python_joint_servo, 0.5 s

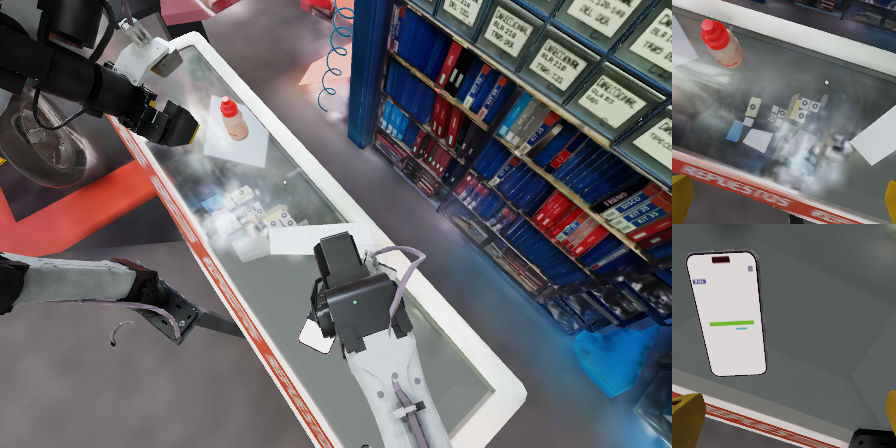R joints 52 93 80 -75 5 42, 193 -84 148, 9 -2 -100, 16 -99 3, 94. L joints 12 76 97 -83 7 11, 274 349 309, 48 -2 -88, -1 -100 2, 94. Camera 120 -89 724, 33 22 -92, 56 -83 0
right.servo_j([0.907, 1.626, 1.402, -1.310, 0.082, 0.741])
right.gripper.move(0.094)
left.servo_j([0.215, 1.321, 1.688, -1.449, 0.131, 0.191])
left.gripper.move(0.094)

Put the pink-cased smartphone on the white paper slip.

right.servo_j([1.017, 1.841, 1.356, -1.106, 0.005, 0.881])
